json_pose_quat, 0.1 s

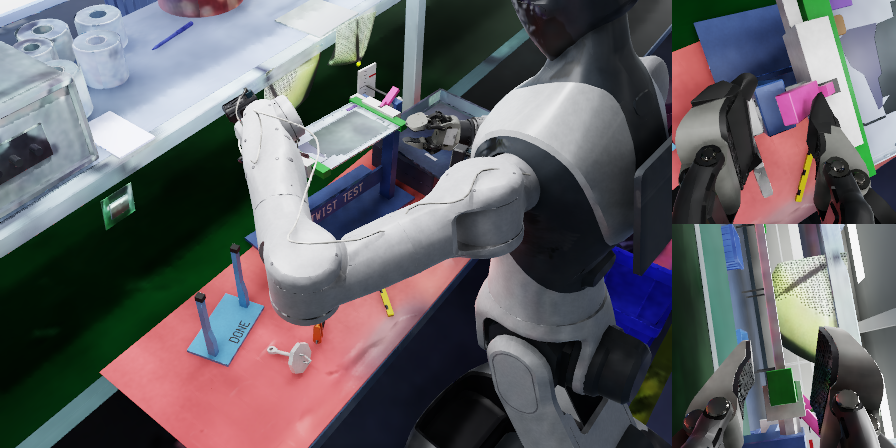R 365 -64 307, 63 77 10, 3 -16 99, 34. L 484 220 343, 49 -46 -74, -32 -88 34, 27. Camera -311 890 1140, 49 -52 -69, -73 -69 0
{"right": {"position": [0.365, -0.064, 0.307], "rotation": [0.206, 0.265, 0.616, 0.713], "gripper": 0.034}, "left": {"position": [0.484, 0.220, 0.343], "rotation": [0.215, 0.926, -0.107, 0.292], "gripper": 0.027}}

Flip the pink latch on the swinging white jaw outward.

{"right": {"position": [0.369, -0.057, 0.304], "rotation": [0.206, 0.259, 0.626, 0.706]}, "left": {"position": [0.484, 0.223, 0.339], "rotation": [0.211, 0.928, -0.105, 0.290]}}
